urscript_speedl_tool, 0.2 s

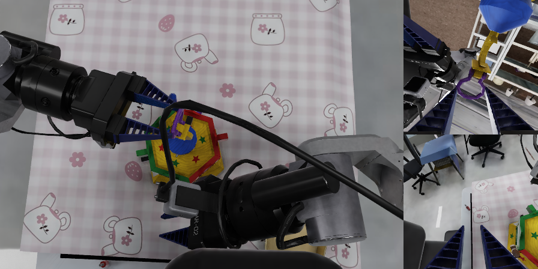R -57 735 13, -78 61 -14, 4 26 96, 29. L -45 671 165, 95 -2 -31, 30 33 89, 47. Camera 968, 0 98 21, 100 0 0

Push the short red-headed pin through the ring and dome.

speedl(in_tool([-0.049, -0.020, 0.104, 0.06, 0.09, -0.24]), a=5) # right
rq_move(181) # right
speedl(in_tool([0.000, 0.000, 0.000, 0.00, 0.00, 0.00]), a=5) # left
rq_move(243) # left
